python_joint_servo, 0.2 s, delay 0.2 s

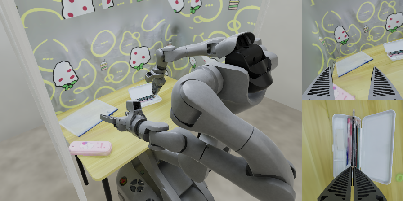R joints -10 -44 -87 -107 3 -72 57, 580 -183 48, 27 -4 -96, 95 -17 27, 3. L joints 154 -18 -3 -168 27 19 -28, 370 254 204, 94 -2 -34, -12 -95 -28, 119. Camera -276 568 765, 63 -53 -56, -64 -77 0
right.servo_j([-0.182, -0.775, -1.519, -1.863, 0.045, -1.260, 1.002])
right.gripper.move(0.003)
left.servo_j([2.680, -0.314, -0.055, -2.938, 0.477, 0.335, -0.491])
left.gripper.move(0.119)

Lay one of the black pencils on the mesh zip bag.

right.servo_j([-0.202, -0.537, -1.534, -1.771, -0.025, -1.245, 0.902])
right.gripper.move(0.000)
